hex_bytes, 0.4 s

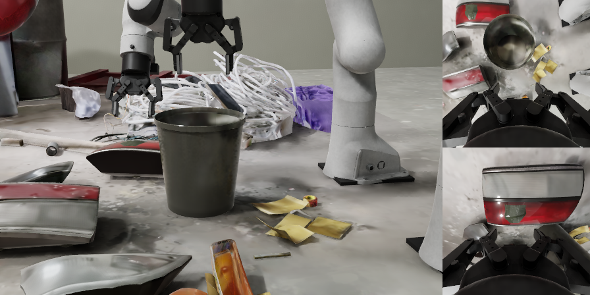R -230 277 1323, -4 91 -40, 99 0 -10, 85. L -33 120 982, 2 100 8, 99 -1 -10, 85. Camera 447, 0 27 96, 100 0 0

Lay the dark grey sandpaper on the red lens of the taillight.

76180A69D800800800000800800800800800800003
